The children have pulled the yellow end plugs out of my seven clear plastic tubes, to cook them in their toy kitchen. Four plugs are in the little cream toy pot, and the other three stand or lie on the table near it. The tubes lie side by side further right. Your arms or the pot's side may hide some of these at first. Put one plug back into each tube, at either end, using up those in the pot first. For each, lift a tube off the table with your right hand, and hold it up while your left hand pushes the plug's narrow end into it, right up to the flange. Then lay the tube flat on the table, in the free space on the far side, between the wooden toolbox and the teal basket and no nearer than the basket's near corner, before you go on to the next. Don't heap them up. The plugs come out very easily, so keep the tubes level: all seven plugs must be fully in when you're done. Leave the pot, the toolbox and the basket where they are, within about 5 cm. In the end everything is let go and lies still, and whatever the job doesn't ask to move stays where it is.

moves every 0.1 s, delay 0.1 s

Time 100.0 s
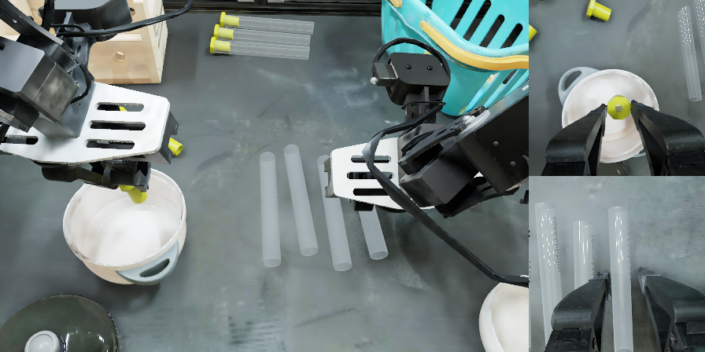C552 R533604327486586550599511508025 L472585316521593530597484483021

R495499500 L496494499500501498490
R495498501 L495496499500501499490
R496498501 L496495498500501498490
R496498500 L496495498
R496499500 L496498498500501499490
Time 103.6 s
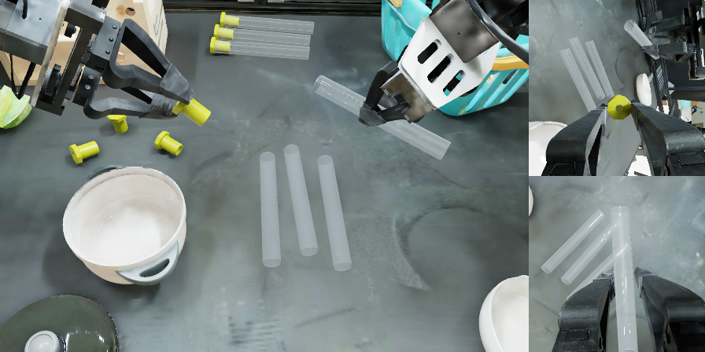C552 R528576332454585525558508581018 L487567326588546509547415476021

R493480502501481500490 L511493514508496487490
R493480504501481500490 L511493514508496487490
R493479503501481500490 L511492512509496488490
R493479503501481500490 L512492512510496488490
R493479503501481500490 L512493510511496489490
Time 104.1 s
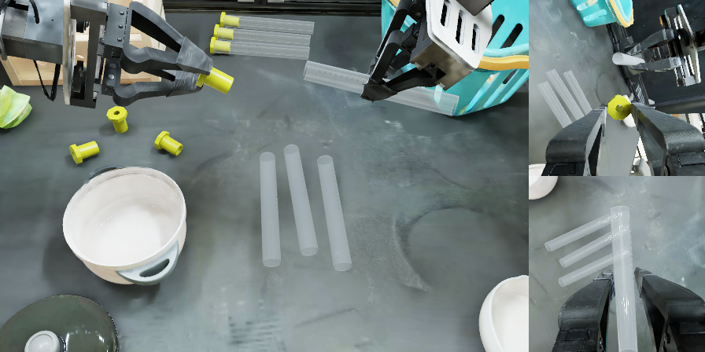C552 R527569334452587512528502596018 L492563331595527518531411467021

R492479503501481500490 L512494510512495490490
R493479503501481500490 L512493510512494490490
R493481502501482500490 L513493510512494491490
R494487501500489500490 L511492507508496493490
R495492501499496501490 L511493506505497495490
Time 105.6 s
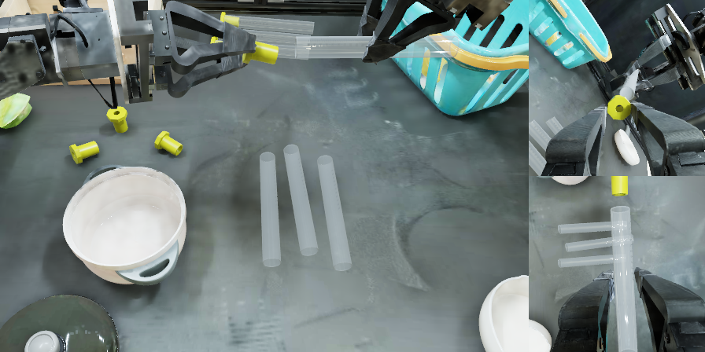C552 R525561335451587500499499600018 L501560335595506530521415452021

L504496502
L503497502
L502498502
L501499501
hold
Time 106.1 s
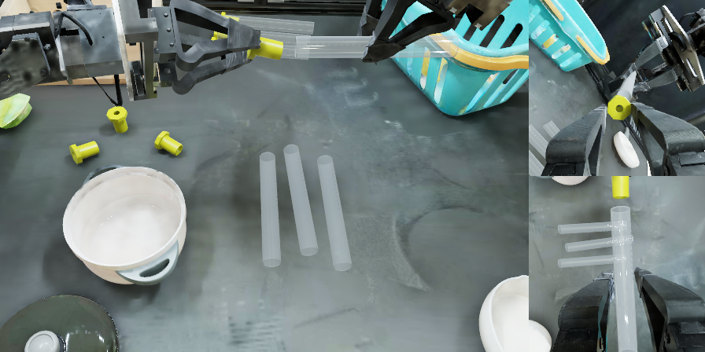C552 R525561335451587500499499600018 L502559336595505530520415451021

hold
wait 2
L501498499
L503497498500501499490
L505497497
L506498498
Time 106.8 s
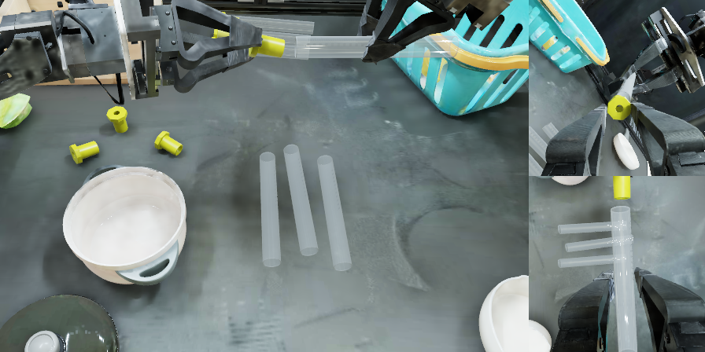C552 R525561335451587500499499600018 L502558336595504530519415451021

L506500499
L506501499
L505501499
L504501499
L503501499
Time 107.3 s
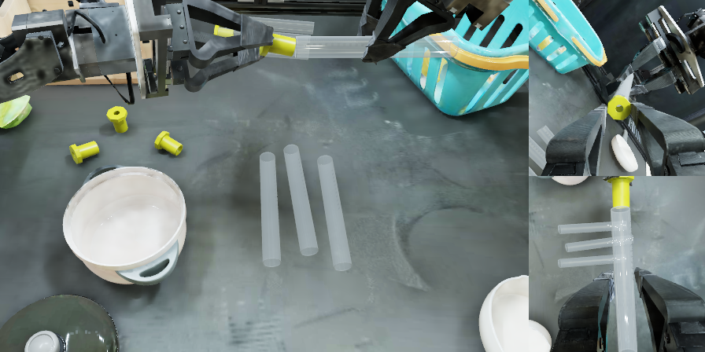C552 R525561335451587500499499600018 L505558335595503530519415451021

hold
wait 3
L500500499
L499499498
L499497498500500499490
L499496499
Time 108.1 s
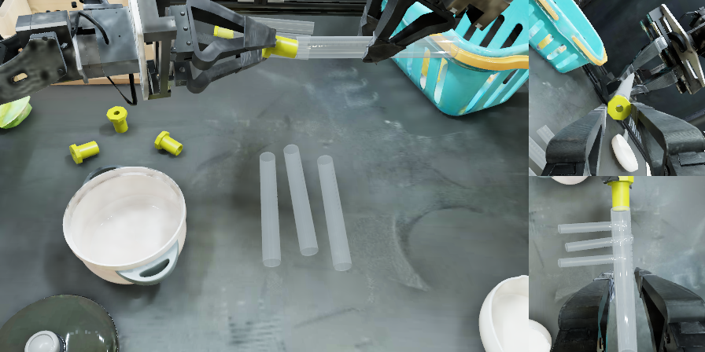C552 R525561335451587500499499600018 L505559335595504530519415451021

L500496500
L500496500
L500496500
L500497500
L501497500
L502498500500500499490
L503499500
L504500500
L503499500
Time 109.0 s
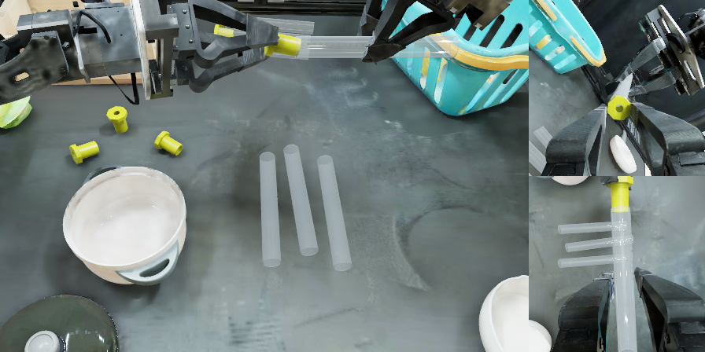C552 R525561335451587500499499600018 L506558335595503530519415451021

L502499500
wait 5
L501500500500500498490
L501501500
L502502500500500494490
L503503500500500491490
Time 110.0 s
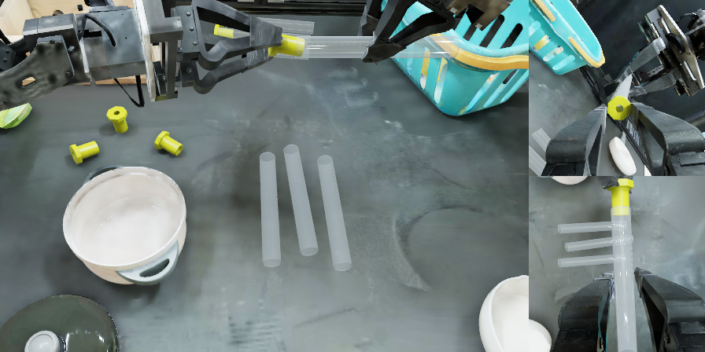C552 R525561335451587500499499600018 L506558335595500531516414451021

L504504500501500489490
L505505499501500489490
L506503499501500489490
L507503499500500491490
L506503499500500494490
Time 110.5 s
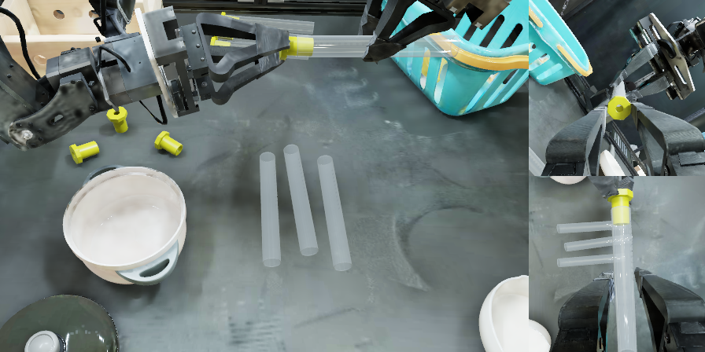C552 R525561335451587500500499600018 L509559336594484531501413450021

L506502499500501496490
L505502499
L504502500
L503501500
L502501499
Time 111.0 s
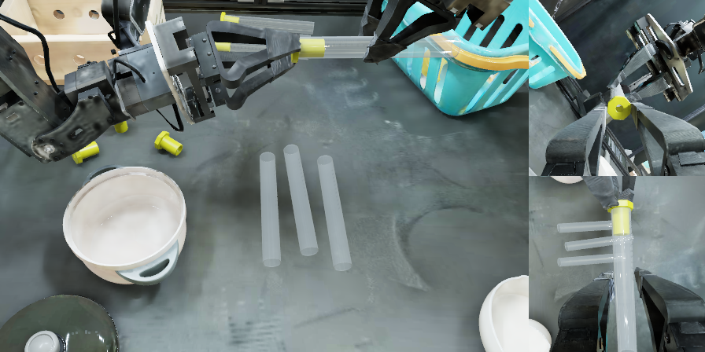C552 R525561335452587500499499600018 L511559336593480531498413450021

hold
hold
R498499500
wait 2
L501501499500500501526
L501501499500500501526
L501501499499500501521
L499502500
L498502501
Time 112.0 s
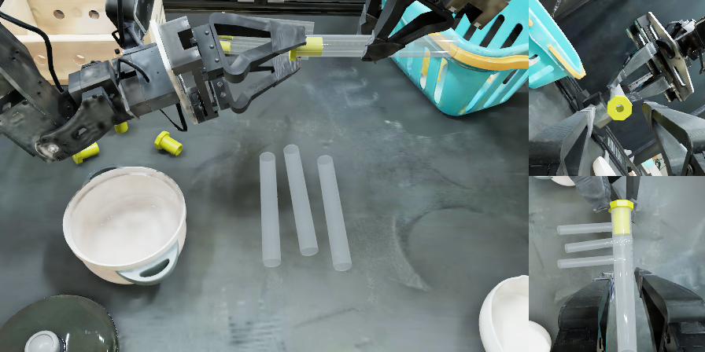C552 R525561335451587500499499600018 L512559335593480531498413451046

L498500501
hold
L484503500500501503487
L469504500500501505487
L460504500500502506492
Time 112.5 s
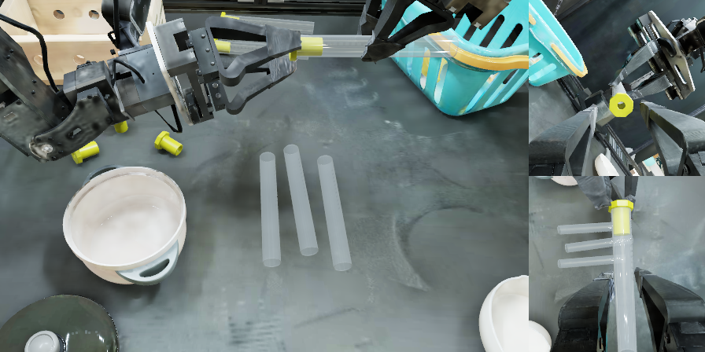C552 R525561335451587500499499600018 L508560335594483530500413450034

R495509512 L463507502499502510500
R489517523502501500490 L468510503499503513500
R486521533503503501490 L472512504499503515500
R485520537503503501490 L472513504500503516500
R485520537503503501490 L471514504501503516500
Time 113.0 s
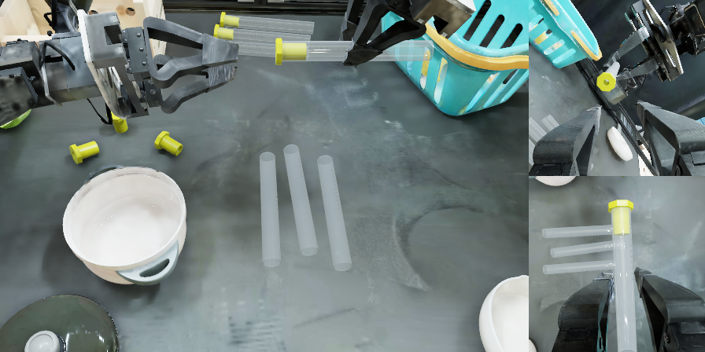C552 R520568343451587502499497600018 L495563334597500524513414451034

R486521537503504501490 L472514503501503516500
R485520537503504501490 L471516504502502516500
R485520537503503502490 L470516504503502516500
R486519536503503502490 L470516503503503516500
R486520537503503501490 L470517503503503517500
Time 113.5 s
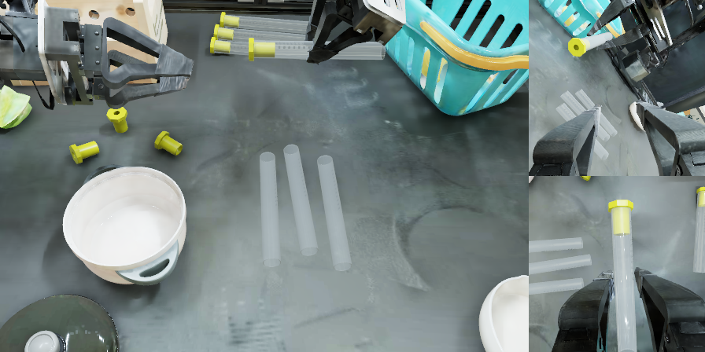C552 R514578357451587507502493600018 L484568335596521520528420447034

R486519537503503501490 L470518503504503517500
R486519537504503501490 L470518503505502517500
R487519537504504501490 L469518503506502517500
R486518538504504502490 L469518502506502517500
R488517534503503501490 L471518503505502516500
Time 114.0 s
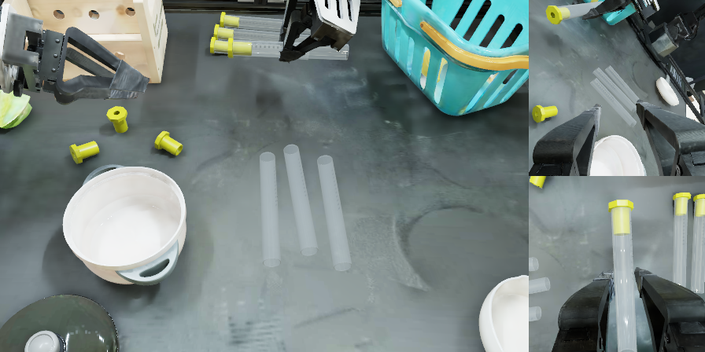C552 R507588371451586512505489599018 L472573335590541518542433440034

R488518535503503501490 L469519503506502517500
R487519534503502501490 L467520504507503518500
R491514528503502501490 L473517503506502515500
R492515523 L472517504506502517500
R492519520501502500490 L469519503508503520500
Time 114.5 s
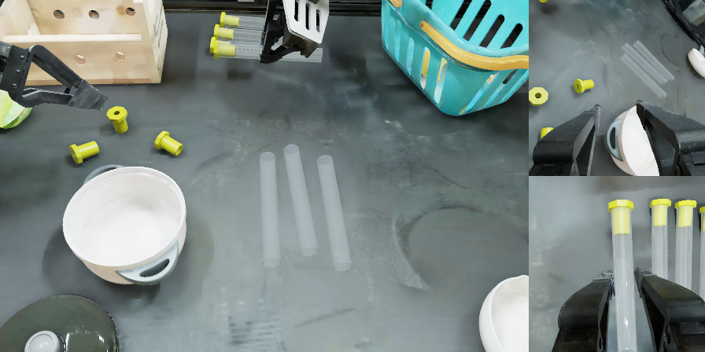C552 R502597381451586516507486599018 L460578335580557519552449431034

R492519515500501499490 L466521503509504522500
R495516511 L468520503509505522500
R497506507 L479515501506503515500
R497500506 L483513501505503514500
R499500505 L484513501505503515500
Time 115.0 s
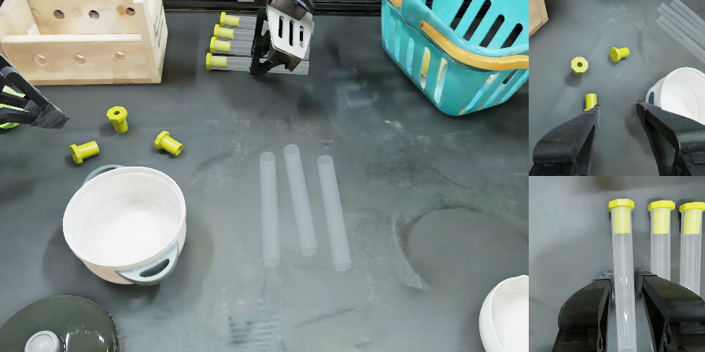C552 R499604384452587516507486599018 L449584336564573522558472424034

R498500504 L485512502504503514500
R501501503 L492511503503502512500
R502501503 L498510503501501510500
R502501502 L501510503500500509500
R502501502 L501510503500500508500
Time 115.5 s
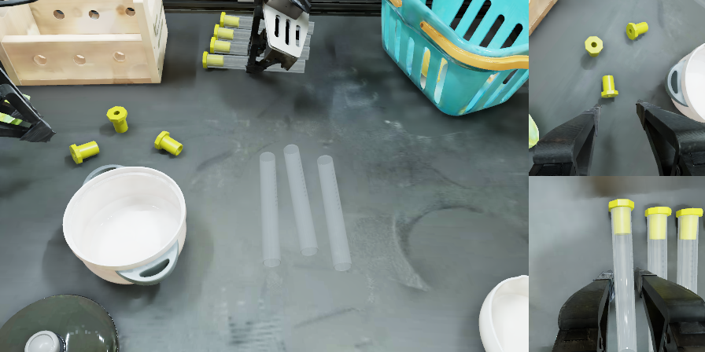C552 R498604385452586516507486599018 L444589337552582524559485421034

R503500502 L501510503500500508500
R503501502 L501510502500500508500
R503501502 L501508502500500506500
R503501501 L501505502500500504500
R503501501 L502502501
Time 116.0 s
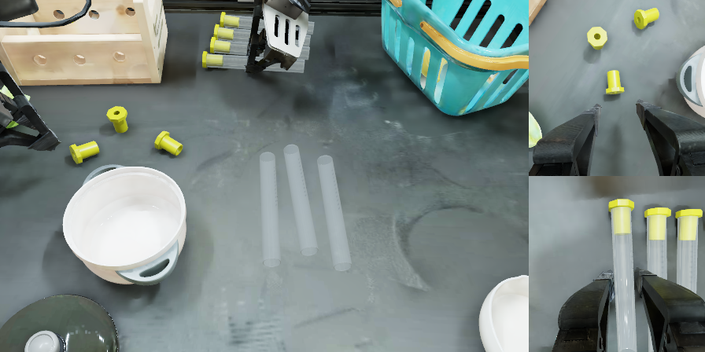C552 R498604385452586516507485599018 L444592338545586524560491420034

R503501501 L502501501
R503501501 L502501501
R502500501 L502501501
R502500501
R502500501
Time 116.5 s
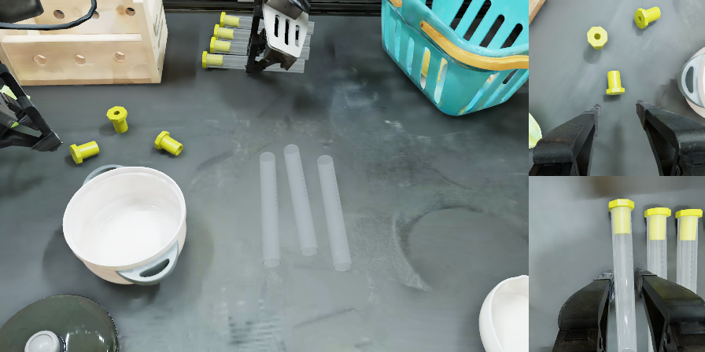C552 R498604385452586516507485599018 L444593338544587524560492420034

R502500501
R502500501
R502500501
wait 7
R500500500499500499514 L501504501499500502500
R500500500499500499506 L502509501499499505500
